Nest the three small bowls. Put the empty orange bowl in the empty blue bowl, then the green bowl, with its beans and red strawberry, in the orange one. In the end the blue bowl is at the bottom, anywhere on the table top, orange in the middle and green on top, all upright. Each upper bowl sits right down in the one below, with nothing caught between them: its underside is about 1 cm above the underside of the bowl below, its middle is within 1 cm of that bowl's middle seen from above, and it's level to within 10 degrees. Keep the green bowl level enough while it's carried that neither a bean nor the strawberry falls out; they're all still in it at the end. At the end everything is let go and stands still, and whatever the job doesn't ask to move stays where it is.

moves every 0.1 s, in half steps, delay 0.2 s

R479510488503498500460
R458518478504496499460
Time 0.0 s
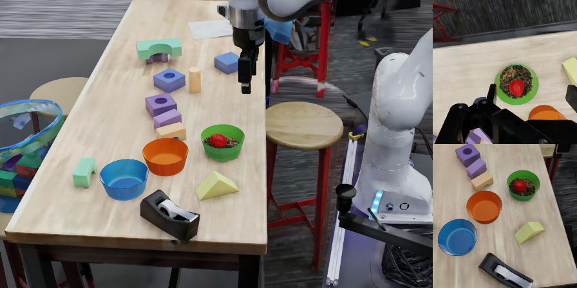C535 R522662547505600502478503403089e633575517

R434528466507492500460
R418534457507492500460
R411536453507492500465
R428528467507496500474
R428526470507496500483
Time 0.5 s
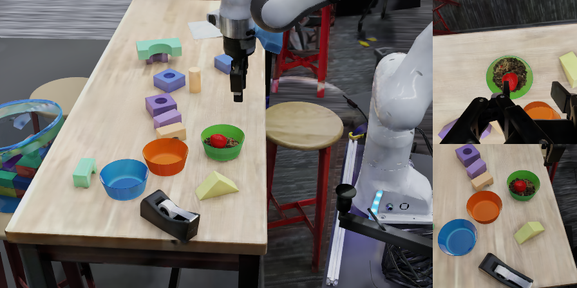C535 R514666542504600506483506402054e627574517

R425526470510496500492
R415528467510494500500
R430522471510496500500
R428526470510496500500
R423528471510496500500
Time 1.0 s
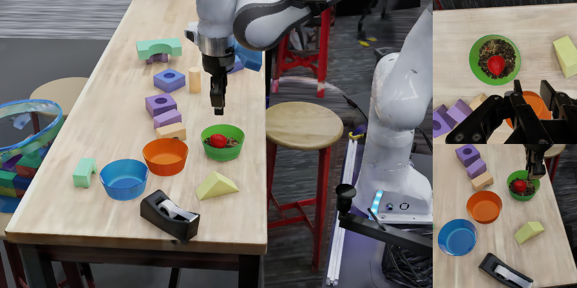C535 R502672535503599510487510401032e614571519

R414530465510494500500
R429524472508496501500
R425528470508494501500
R420528470510494500500
R411530464511494502500
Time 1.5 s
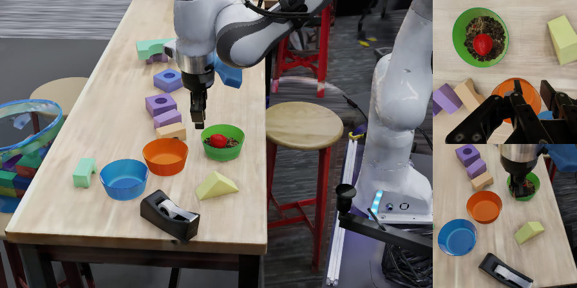C535 R490677529502599514492514401032e601571521

R427526469508496501500
R426536471508496501500
R431542478508496501500
R435544480508496501500
R440542481508496501500
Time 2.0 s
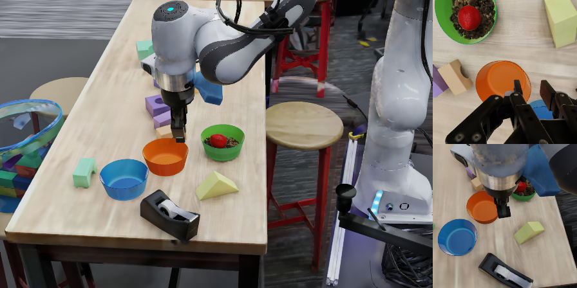C535 R478682523501598519497519402032e588573522

R454530486506498501500
R464528494
R473524500
R481522504
R483520504
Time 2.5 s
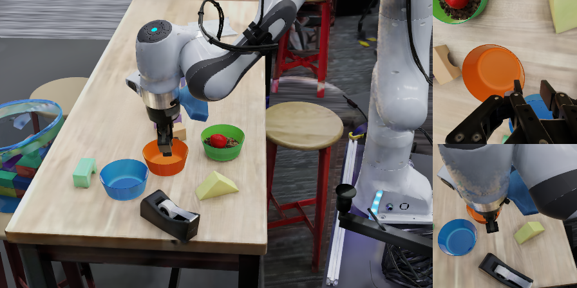C535 R471690520501598521500521402032e578576523

R486520505
R487518506
R487518506
R489516508
R489510508
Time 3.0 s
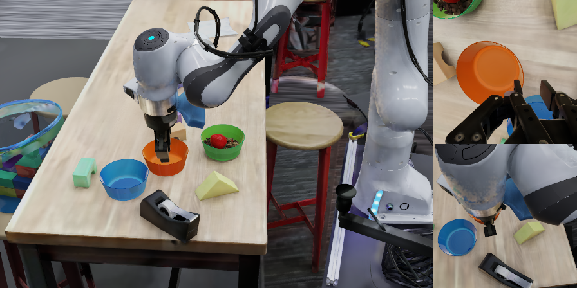C535 R469694519501598521500521402032e574577524

R490506510
R491502509
R491498509
R491498509
R491498509
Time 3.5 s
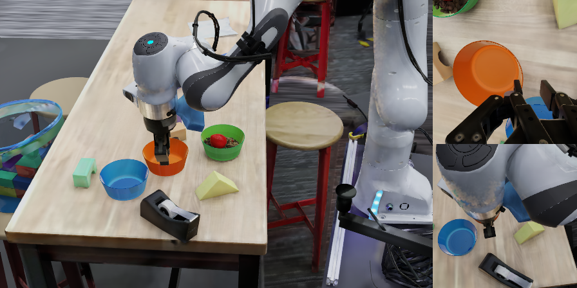C535 R469696519501598521500521402032e573578524

R493500507
R495500503
hold
hold
hold
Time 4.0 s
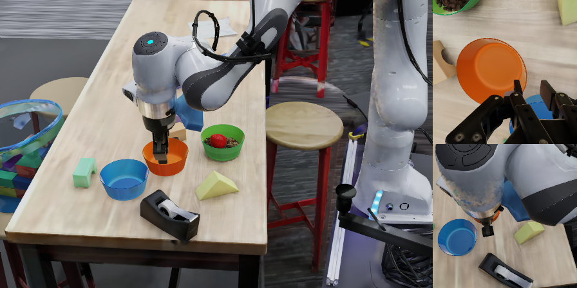C535 R468695521500597522499522403032e573578524

hold
hold
hold
hold
R501518504
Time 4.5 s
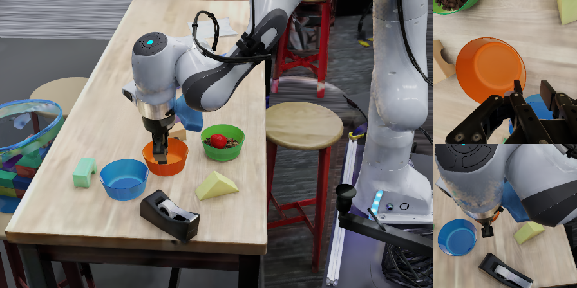C535 R468695520500597523499523403032e572578524

R500534510
R501548512
R502558513
R504548509
R506534505
R507518503
R508506501
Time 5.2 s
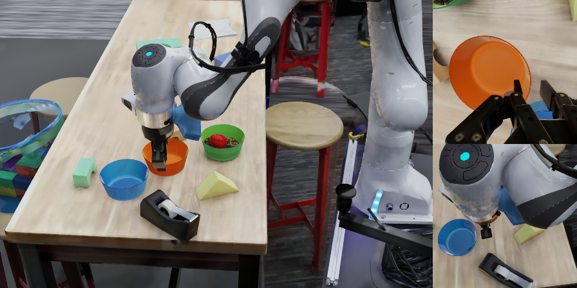C535 R467703522501597523499523403032e568580525

R508502501
R508500501
R508500501501500502468
R508500501501500502468
R510500500501500502471
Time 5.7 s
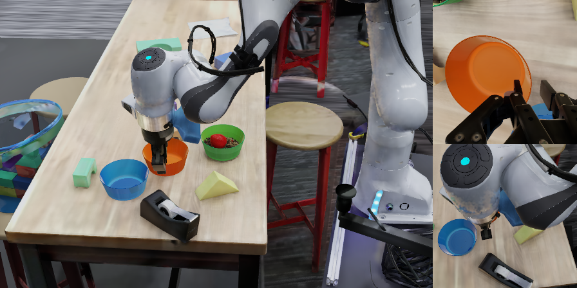C535 R466705522501597523499523403031e567581525

R510500500500500500480
R508496501500500500489
R506494501
R504494502
R503494500
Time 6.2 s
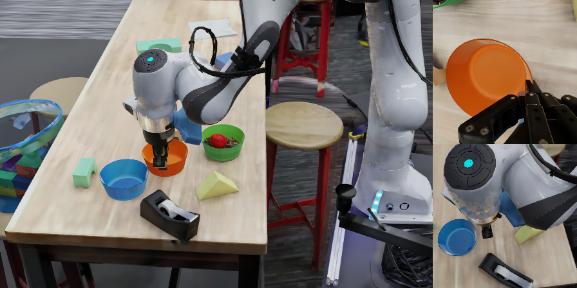C535 R467705522500597523499523403002e567580525

R501496502
hold
hold
hold
R500482500
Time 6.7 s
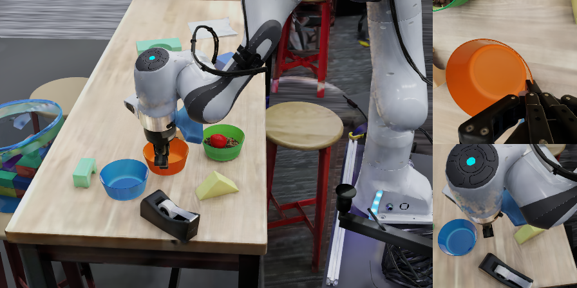C535 R468705523500597523499523403002e569580525

R499462498
R498420497
R498384494
R478372469
R456374445498496494498
R440416425497496492498
R431458416496496491498
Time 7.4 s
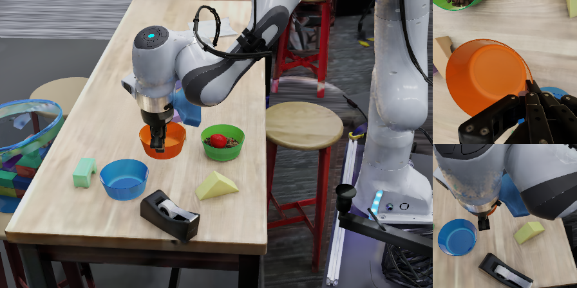C535 R465690522497597524496524403002e574577524

R424492416496498491498
R440512439495500489498
R438522443498502490498
R440522449499502491498
R440518449500502493498
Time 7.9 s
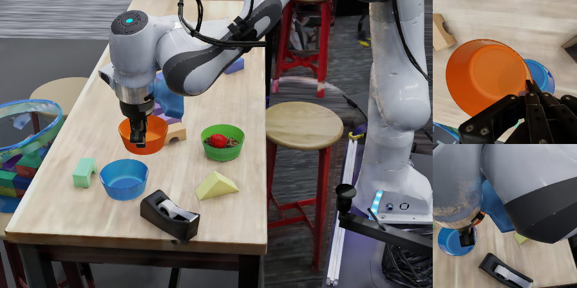C535 R456680510496597524499524403002e569580522

R443514454500502493498
R452514463503502493498
R462520473503502493498
R472524481503502493498
R479528488503502493498
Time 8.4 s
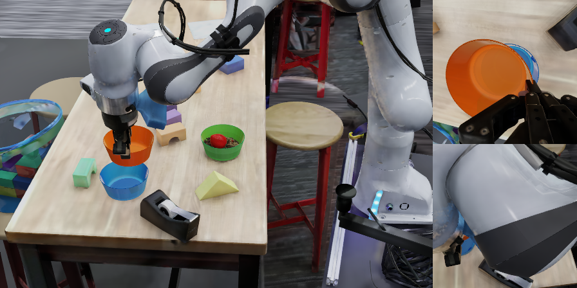C535 R448682502497597522499522402002e561585521

R483528490503502493498
R484526492503502493498
R484524492502502496498
R484524492
R487520492
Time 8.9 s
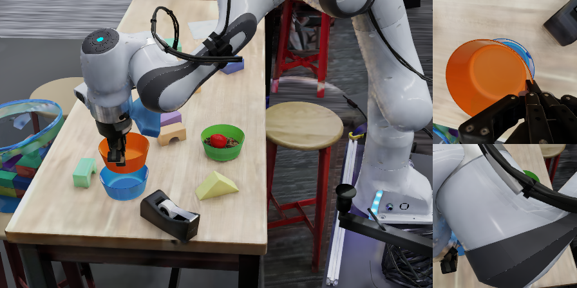C535 R445685500498598522499522402002e557587520

R488516494
R487512495
R487510495
R487510495
R487510495
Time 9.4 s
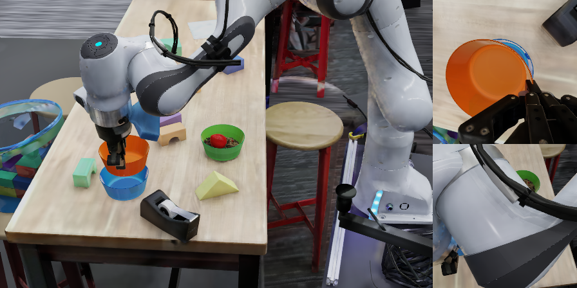C535 R445687500499597522499522403002e556588520

R489510495
R493508497
hold
hold
R503494500
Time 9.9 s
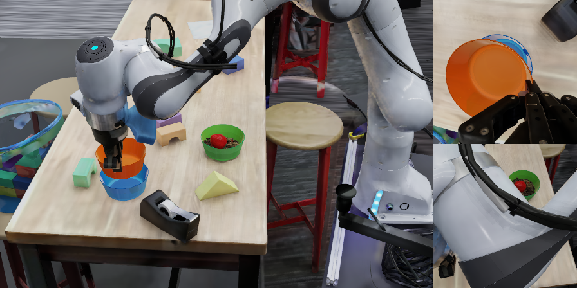C535 R443688499499597523499523403002e554590520

R506494501
R506496501
R506498501
R504498502
R504498502
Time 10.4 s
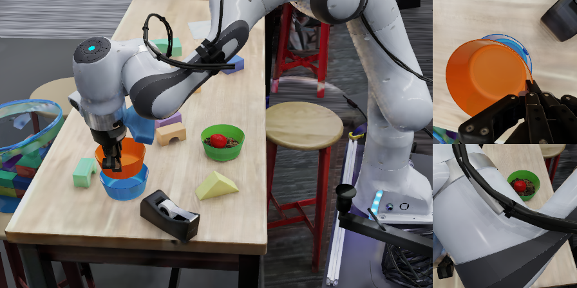C535 R443688499500597523499523403002e553590520

R504498502
R504498502
R504498502
R504498502
R504498502
R504498502
R504500502
R504500502
R504502502
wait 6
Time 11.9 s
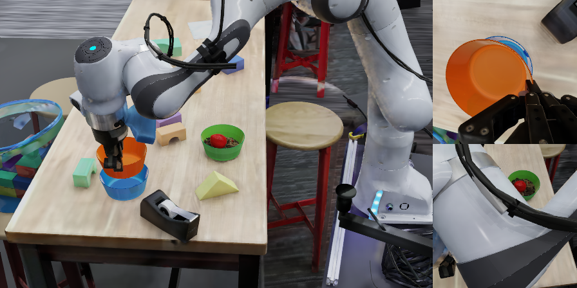C535 R444688499500597523499523403002e554590520

hold
R497514500
R497526500
R496546501
R491562501
R487564502
R484562502
R483548500
R482534498
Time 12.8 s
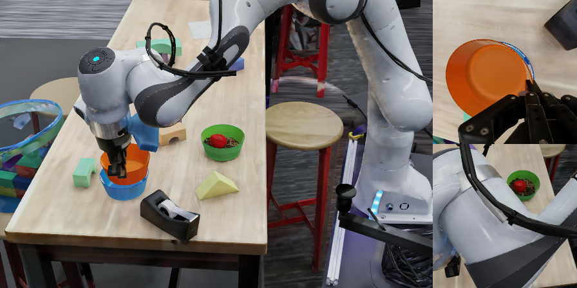C535 R445694500501597523499523403002e553591520

R482522495
R482516495
R484514494
R485514496
R485514496500500503514
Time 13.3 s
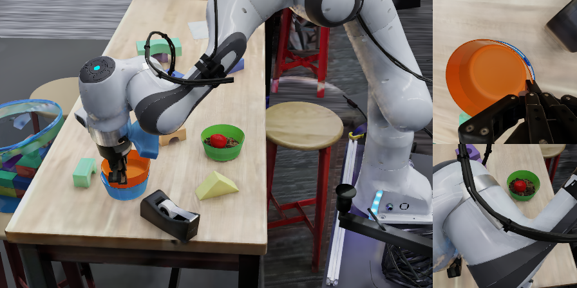C535 R445699501501597523499523403002e551592520

R485514496500500503514
R485514496500500503512
R485514496
R485512496
R488508496
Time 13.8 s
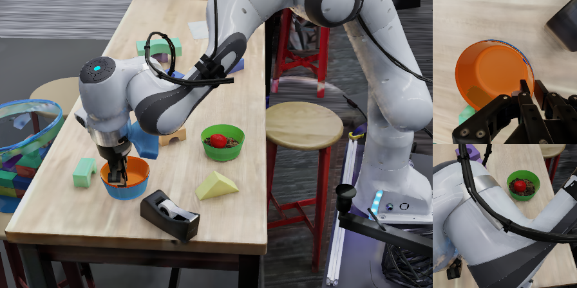C535 R445699501501597523499523403016e551592520

R490504497
R490498497
R493496497
R496496498
hold
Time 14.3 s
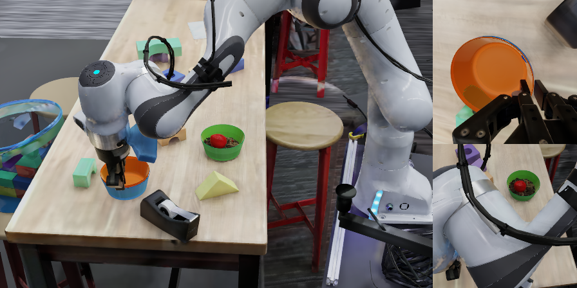C535 R443701500500597523499523403016e550593520

R503474500
R507450503
R537422518500494497516
R573402534502490496516
R603418545501482494514
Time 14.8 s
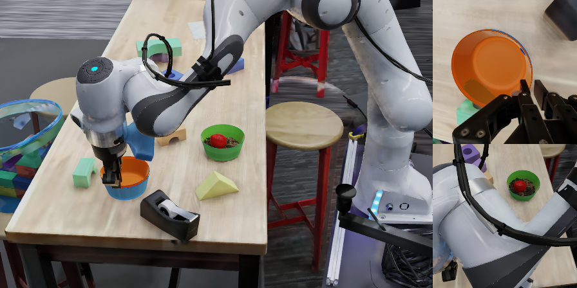C535 R441698500498597523498523403017e551593520

R624444552498480494505
R637472553497478492500
R614490537495480493500
R610498535495480496500
R610500535493478497500
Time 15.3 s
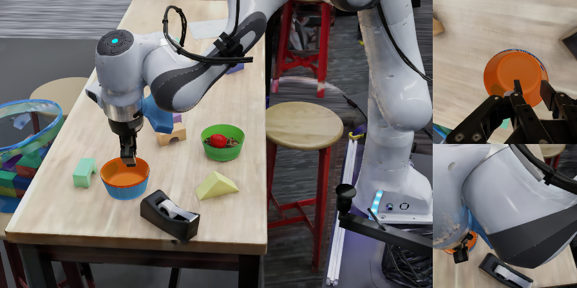C535 R452686508497597525506526404032e563583521

R618500539493476497500
R602496534494480499500
R603494535496480501500
R606492536496480501500
R615494542494478499500
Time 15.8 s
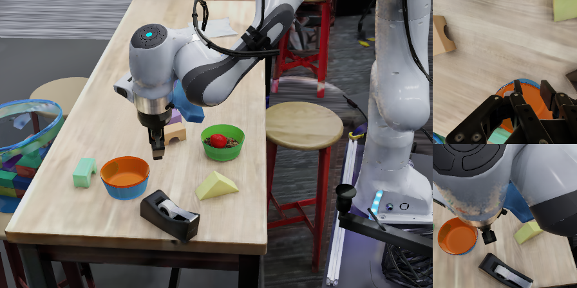C535 R466687514496597525517525405032e576576522

R599494536496482501500
R600494538496480501500
R602494538496478501500
R610496542496476501500
R594496537496482501500
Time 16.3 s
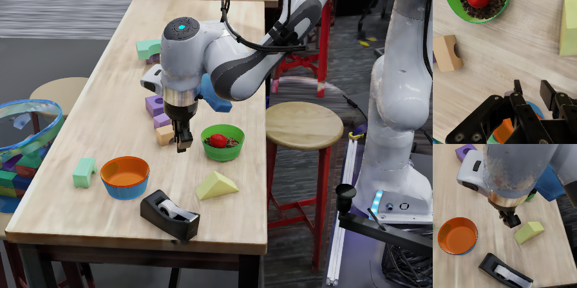C535 R478686520494597524525525406032e589572521

R595496538497482502500
R598496539497480502500
R606498540497476502500
R591498532497480502500
R591504532495482503500
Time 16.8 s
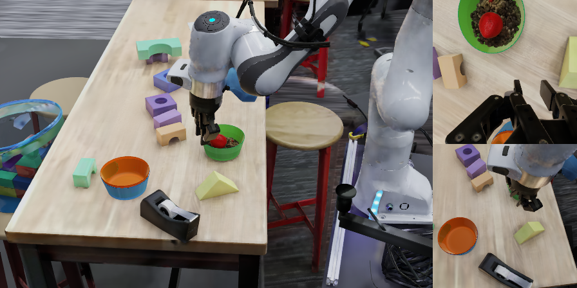C535 R493686528493597523536524410032e605571520

R587512530495482503500
R582518530495484503500
R576518528495484503500
R560514516495488503500
R544518511497490502500
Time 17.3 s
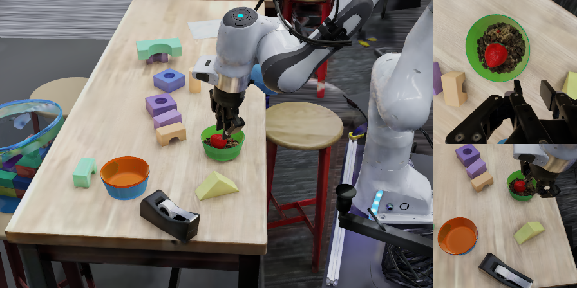C535 R506688535491597522544524413032e618571520

R532522507497492502500
R523524506497494502500
R520526508497494502500
R517524510
R515524511
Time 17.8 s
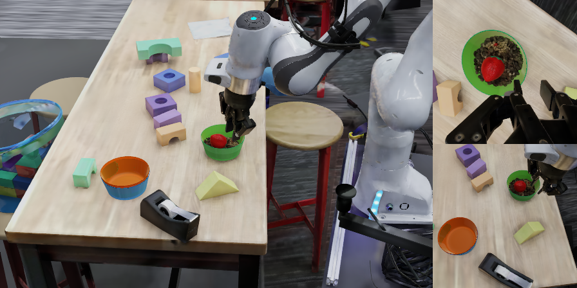C535 R511691537490597521546523414032e622572520

R514524512
R512524514
R510518515
R510514515
R509510513
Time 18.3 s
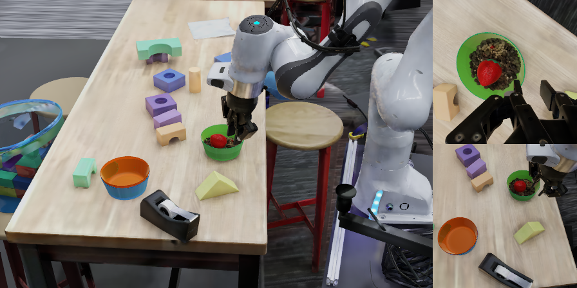C535 R512694537489597520546523414032e622572520

R509508513
R509506513
R511506512
R510506510
R507502507
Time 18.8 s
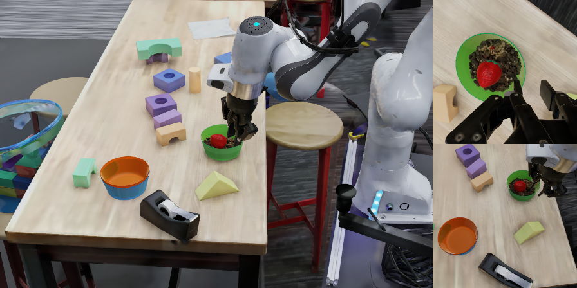C535 R512695537489597520546522414032e621572520

R504498502
R503496500
R502494499
R502496499
R502496499
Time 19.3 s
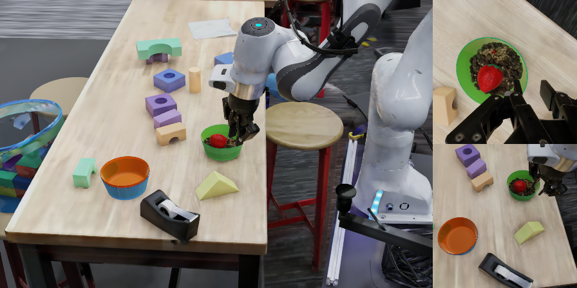C535 R513696539489597520548522415032e621572520

hold
hold
hold
hold
hold
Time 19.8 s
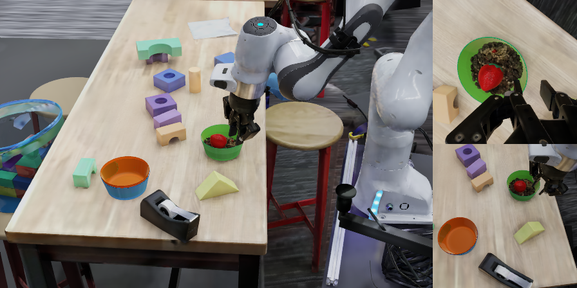C535 R513695539488597520548523416032e622572520

R500518503
R496536505
R493550507
R491560509
R489552505
R490540502
R489526498
R489516498
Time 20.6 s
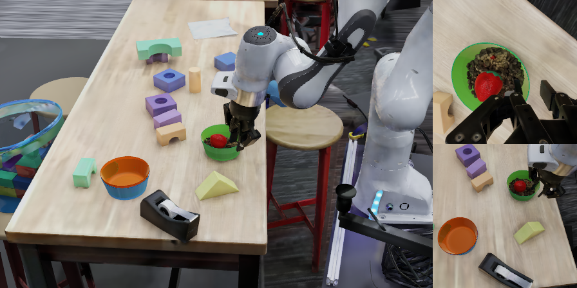C535 R514702541489597520549523416032e617571520

R488510496
R489508498
R489508498500506500468
R489508498500506500468
R489506498500504500471
